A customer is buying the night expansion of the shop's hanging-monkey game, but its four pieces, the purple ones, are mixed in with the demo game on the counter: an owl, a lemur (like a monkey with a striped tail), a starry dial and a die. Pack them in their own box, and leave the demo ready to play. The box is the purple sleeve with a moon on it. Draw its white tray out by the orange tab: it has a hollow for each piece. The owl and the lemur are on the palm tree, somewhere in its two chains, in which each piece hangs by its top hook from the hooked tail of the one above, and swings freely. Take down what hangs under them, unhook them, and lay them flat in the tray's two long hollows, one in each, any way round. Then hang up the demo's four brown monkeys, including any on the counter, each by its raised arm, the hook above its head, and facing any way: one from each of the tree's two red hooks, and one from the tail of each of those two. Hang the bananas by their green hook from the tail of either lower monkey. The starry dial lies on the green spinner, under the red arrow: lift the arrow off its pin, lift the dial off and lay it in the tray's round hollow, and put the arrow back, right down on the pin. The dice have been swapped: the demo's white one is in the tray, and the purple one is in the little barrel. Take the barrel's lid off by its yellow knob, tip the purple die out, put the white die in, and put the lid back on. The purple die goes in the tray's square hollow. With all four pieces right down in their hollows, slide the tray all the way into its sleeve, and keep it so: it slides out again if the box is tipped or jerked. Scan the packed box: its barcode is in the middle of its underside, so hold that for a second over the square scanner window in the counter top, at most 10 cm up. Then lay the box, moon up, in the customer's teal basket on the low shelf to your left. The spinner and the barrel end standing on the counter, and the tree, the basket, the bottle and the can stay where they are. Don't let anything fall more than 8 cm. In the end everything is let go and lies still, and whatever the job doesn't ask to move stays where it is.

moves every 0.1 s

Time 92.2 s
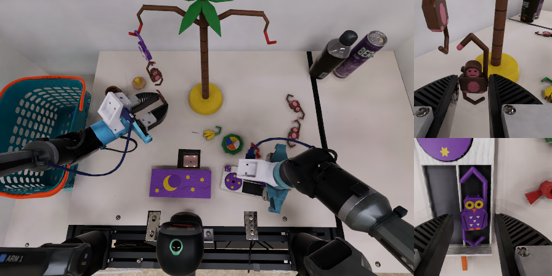C574 R538644261500600500518500598045 L463626315573528563565500424030

R500506502
R501505503
R501505505
R501504507
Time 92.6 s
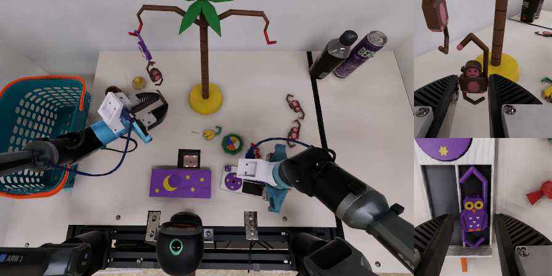C574 R538645261501600499519501598045 L463626315573528563565500424030

R501503510
R501501512
R500501510
R499501507
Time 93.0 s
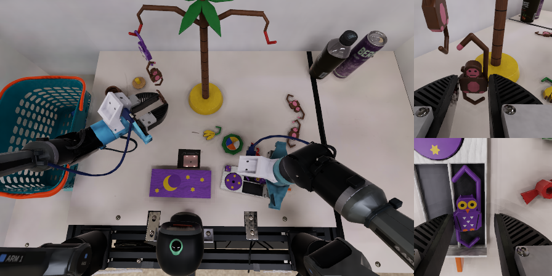C574 R538645262501600498519501598045 L463626315573528563565500424030

R499498502
R498495499
R498488497
R498482496
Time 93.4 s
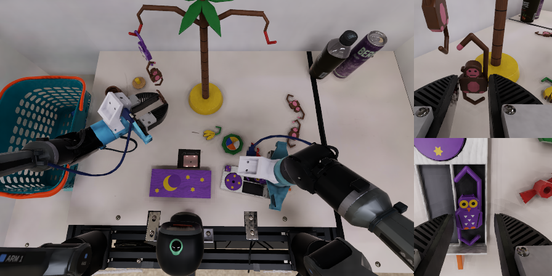C574 R538643262500600500518500598045 L463626315573528563565500424030

R498486497
R499492499
R499497500
hold
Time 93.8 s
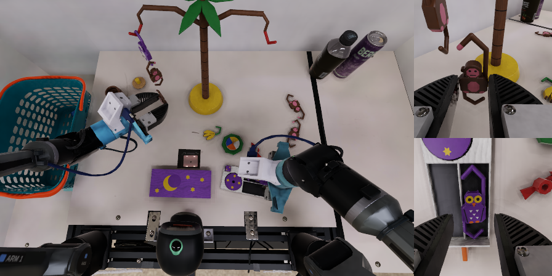C574 R538641261500600499518501598045 L463626315573528563565500424030

R499499502
R499499502
hold
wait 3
R500504502500500500509
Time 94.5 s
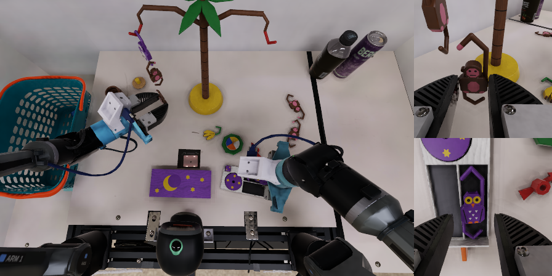C574 R538640261500600500518500598046 L463626315573528563565500424030

R501508504500500500509
R501511504500500500508
R501514503
R501515502
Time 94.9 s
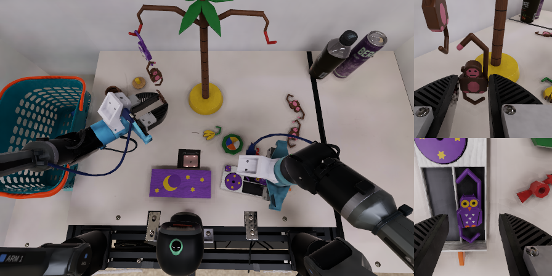C574 R537642263500600500519500598055 L463626315573528563565500424030

R502516500
R502512499
R502508498
R503506498
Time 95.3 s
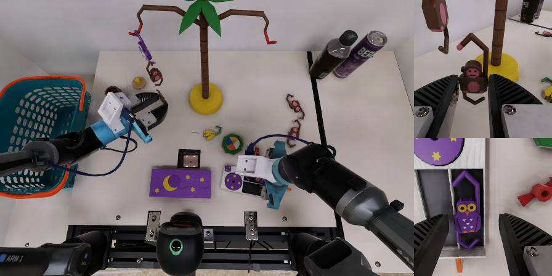C574 R537644263500600500519500598055 L463626315573528563565500424030

R503506498
R503506498499500500495
R503505498499500500495
R502504498499500500492
R501503499500500500492
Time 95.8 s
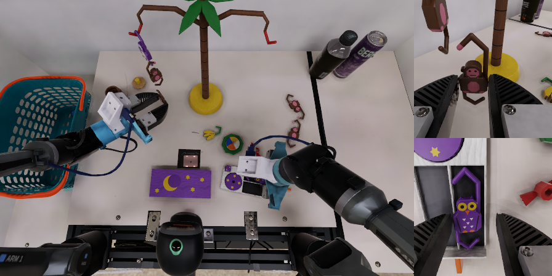C574 R538646262500600499519501598047 L463626315573528563565500424030

R500502499500500500492
R500501500500500500492
R499500500500500500492
R499499500500500500494
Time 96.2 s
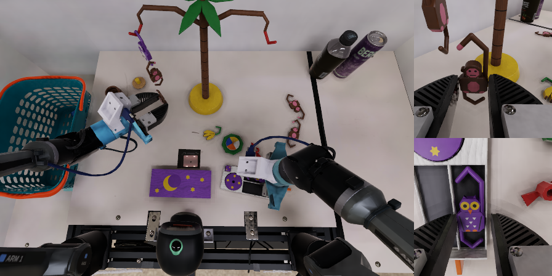C574 R538646262500600499519501598036 L463626315573528563565500424030

hold
hold
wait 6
R500500501500500500508 L488500495500494506500
R500500501500500500508 L476501490501488512500
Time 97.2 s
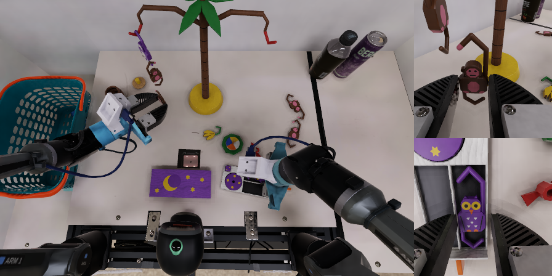C574 R538646262500600499519501598039 L462626313570529565567502426030

R500500501500500500505 L459496492502480520500
L448492496503475526500
L444482504503473528500
L443475509501473529500
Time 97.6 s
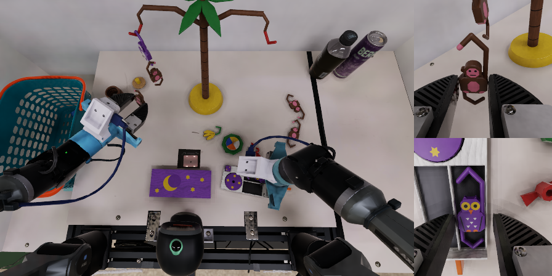C574 R538646262500600499519500598042 L445621313541541581580527446030

L443467510497476526500
L443461510495478524500
R500494500 L447459507493483519500
R500487500 L453460502491487516500
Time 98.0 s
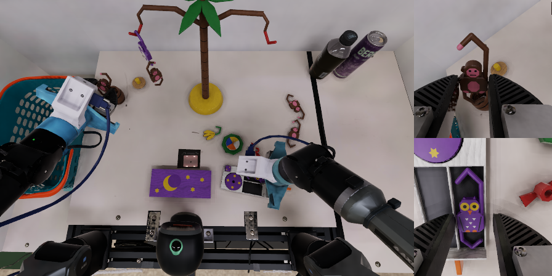C574 R538645263500600500519500598042 L427608316509551586580547464030

R500484499 L464469499491492510500
R501482498 L472476498492495507500
R486482508506503506500 L486488498495498503500
R472481519512507511500 L494495499497499501500
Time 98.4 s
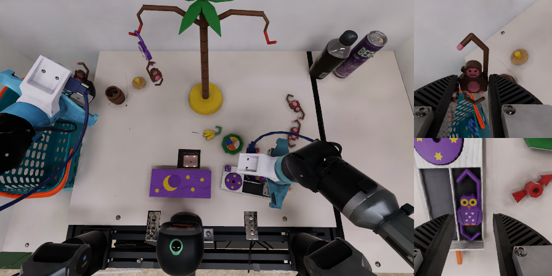C574 R536640264498600502519498598042 L419601316500557582578551465030

R452478535520511519500 L498498499
R438475547525514525500 L499497500
R430473555527516529505 L500496501
R428471557527516532505 L500496501
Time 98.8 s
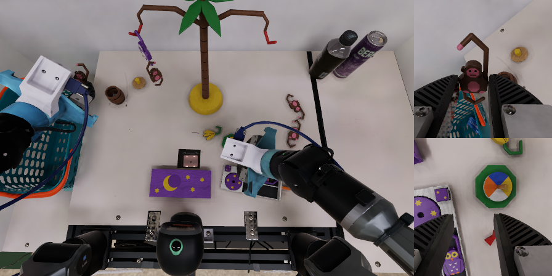C574 R518634278477593528535481592045 L418601315499558582578551464030

R428469557526516534500 L500496501
R430469556524515535500 L500498501
R432467554523514537500
R434465553522512539500
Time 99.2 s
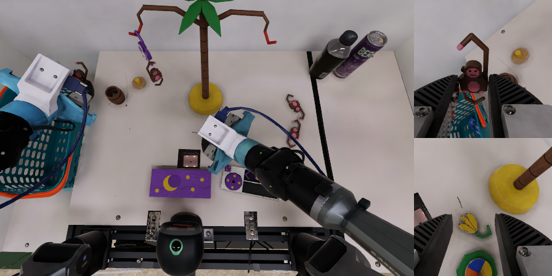C574 R495627295453569555557476579047 L418600316499558582578551464030

R437461552522510541500
R438457550522508543500
R443454546522505543500
R449453542522504542500
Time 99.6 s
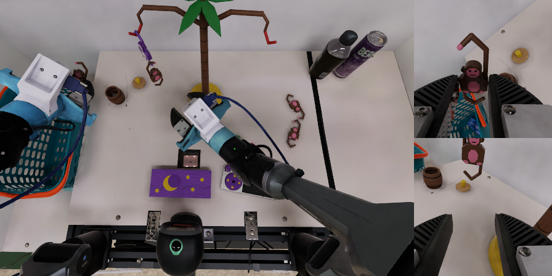C574 R475618312437531572572488568047 L418600316499558582578551464030

R463460531518502535500
R474466522515501528500
R487476511509500517500
R494483505506500510500
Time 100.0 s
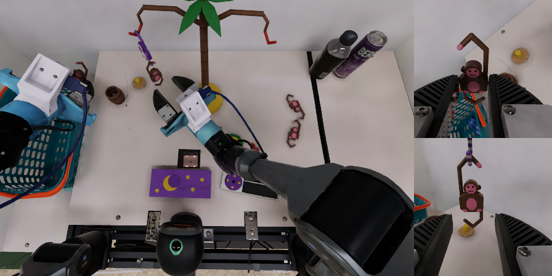C574 R467611319434504575575500566047 L418600316499558582578551464030

R499488501503500505500
R499490500503500503500
R500491500502500502500
R500491500502500502500
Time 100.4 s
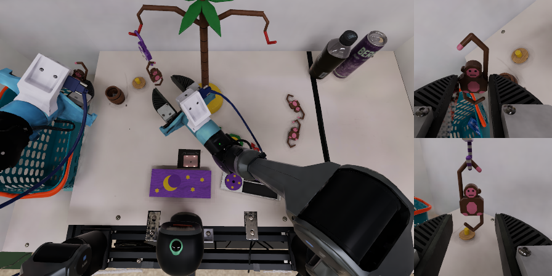C574 R467611319434502575575500566047 L418600316499558582578551464030

R500492500
R500493500
R500495500
R500496500
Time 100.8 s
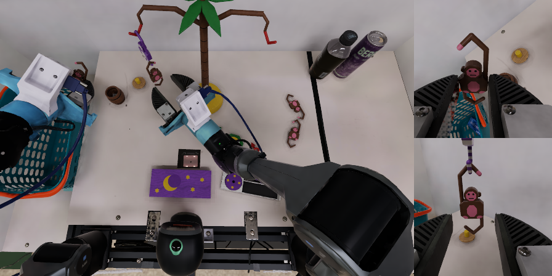C574 R467610319434501575575500566047 L418600316499558582578551464030

R500497500
R500498500
hold
hold
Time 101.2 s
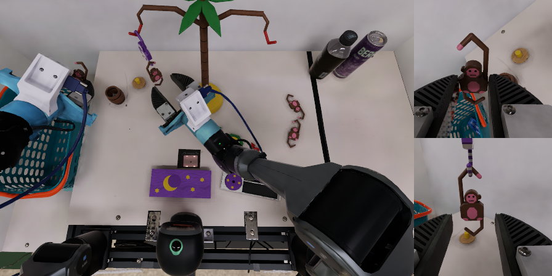C574 R467609319434500575575500566047 L418600316499558582578551464030

hold
R494499506
R488499511
R485501514
R485508515
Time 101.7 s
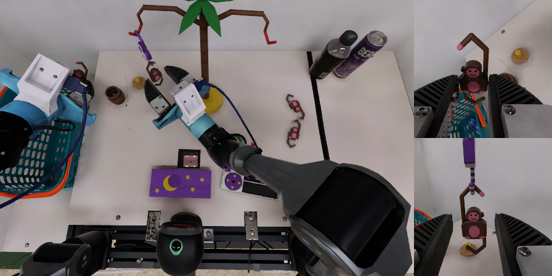C574 R463605322434496575575501566047 L418600316499558582578551464030

R490513510497500497500
R495514505497500497500
R499514502498500498495
R500513501498501498495
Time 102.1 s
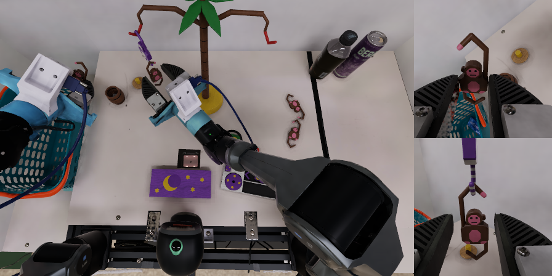C574 R461606324434497575575501566044 L418600316499558582578551465030

R500511501498501498492
R500509501498500498492
R501507501499500498492
R500506501499500498492
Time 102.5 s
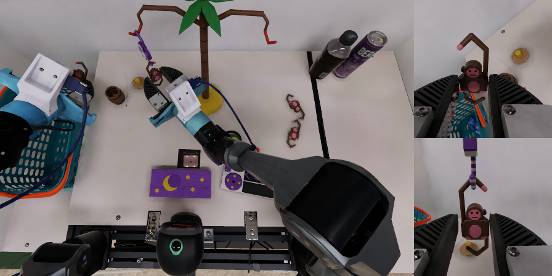C574 R461607324434498575575501566033 L418600316499558582578551465030

R500504500499500499492
R500503500500500499492
R500502500500500499492
R500502500500500499495
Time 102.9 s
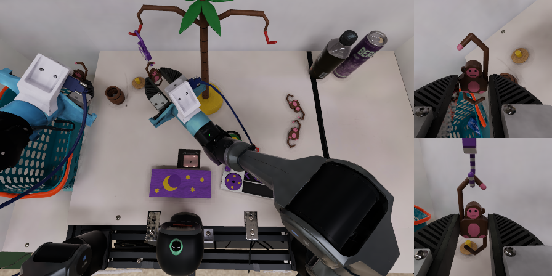C574 R461608324434499575575500566030 L418600316499558582578551465030

R500502500499500500495
R500499500499500500506
R500495500
R500492499
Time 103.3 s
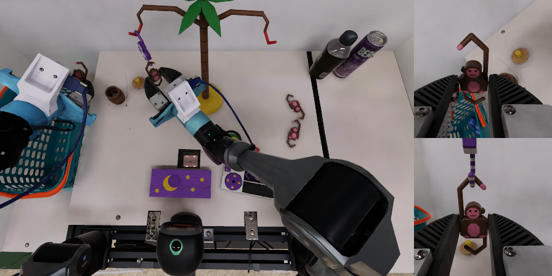C574 R461608324434500575575500566030 L418600316499558582578551465030

R501490499
R501490499
R501490500
R498489497
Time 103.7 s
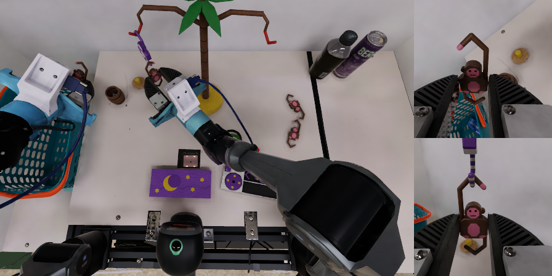C574 R461608324434502575575500566030 L418600316499558582578551465030

R495487495
R493485492
R490485491
R491485488502500502500
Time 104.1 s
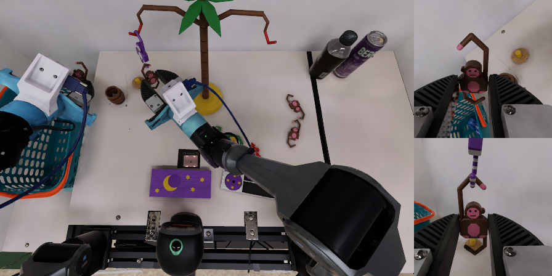C574 R458607321433502575575500567030 L418600316499558582578551465030

R493485487502501502500
R500487484502501502500
R508490482
R509492486
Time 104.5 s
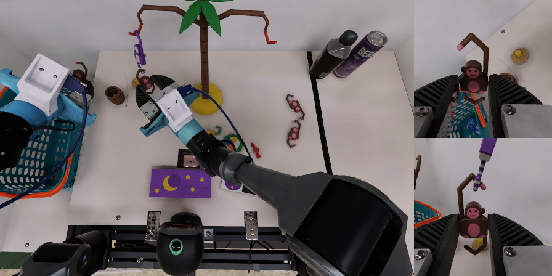C574 R457605317433502575575500567030 L418600316499558582578551465030

R507492492
R504493497
R503493498
R503493498
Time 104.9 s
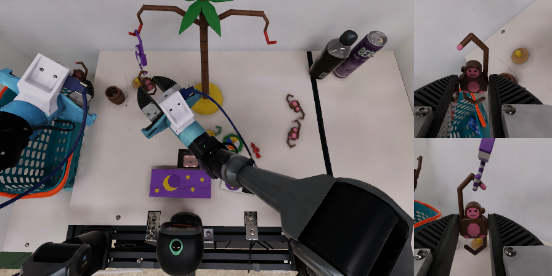C574 R458605316434502575575500566030 L418600316499558582578551465030

R503493498
R502493498
R501494499
R501495500
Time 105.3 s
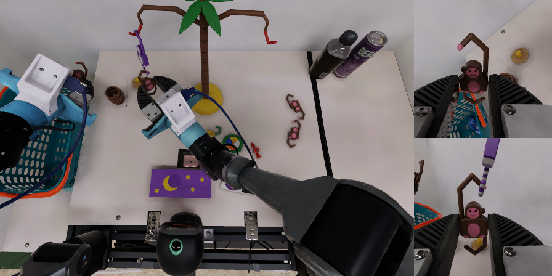C574 R458604315434500575575500566030 L418600316499558582578551465030

R501497500
hold
hold
hold
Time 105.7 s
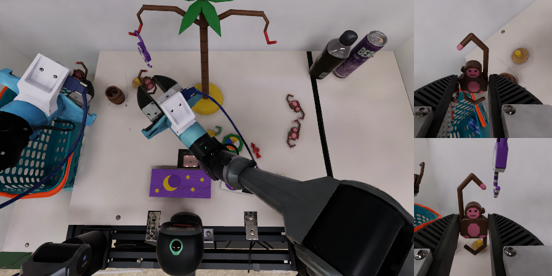C574 R459603315434500575575500566030 L418600316499558582578551465030

hold
hold
hold
hold
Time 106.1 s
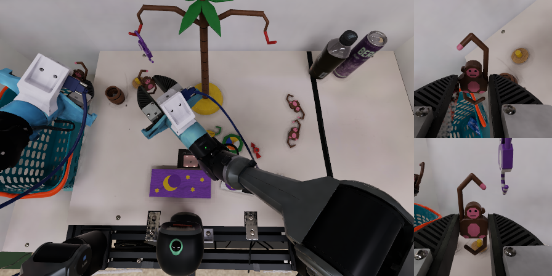C574 R459603315434500575575500566030 L418600316499558582578551465030

hold
hold
hold
R515501493499498500500
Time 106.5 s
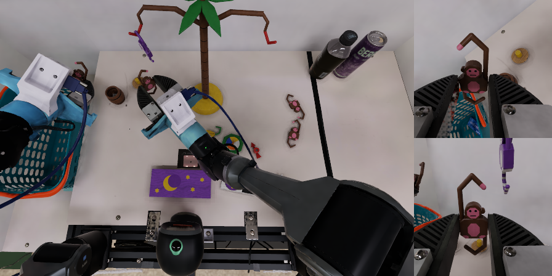C574 R459604315434500575575500566030 L418600316499558582578551465030

R531501486498496499500
R552492488498495499500
R566483493499494500500
R573475499500496501500
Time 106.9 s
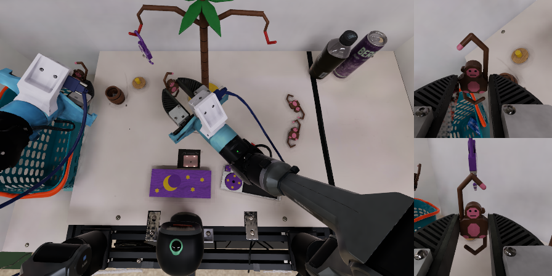C574 R477600312431502573573501569030 L418600316499558582578551465030

R573473500500497501500
R572473499501499501500
R572475498500500499500
R568479497499502498500
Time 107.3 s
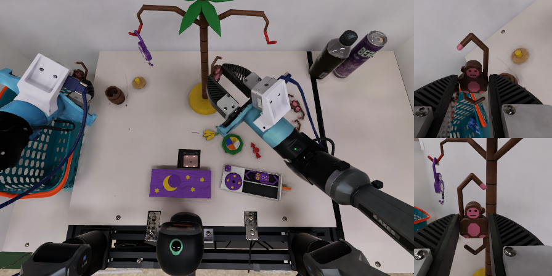C574 R502588313432498573573500568030 L418600316499558582578551465030

R565480497499503498500
R551487497498504498500
R539492497498503498500
R521498498
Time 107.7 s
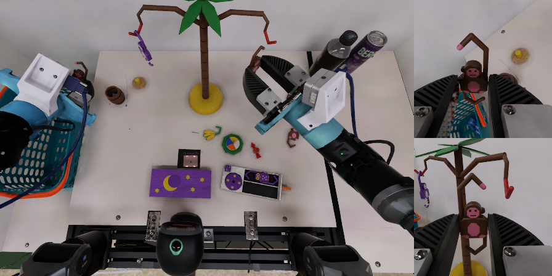C574 R519582312435498576576499565030 L418600316499558582578551465030

R510501499
R503503500
R501502501
R501502501
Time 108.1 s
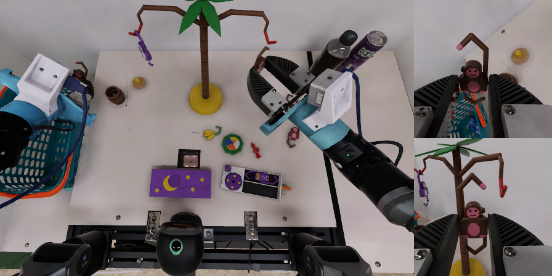C574 R520582311434499576576499566030 L418600316499558582578551465030

R501502501
R502502501
R501501501
hold
hold
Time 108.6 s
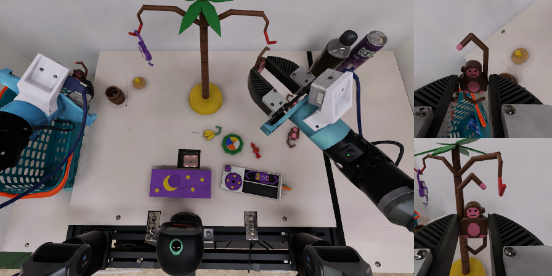C574 R520582312435499576576499565030 L418600316499558582578551465030

hold
R498500505
R496499510
R497499513
R499499514
R504500514
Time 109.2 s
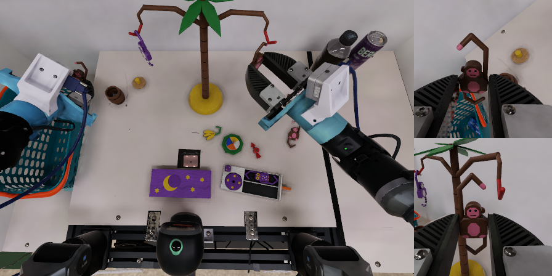C574 R519582314434499575575499566030 L418600316499558582578551465030

R507500513
R510500512
R510499510
R508500509
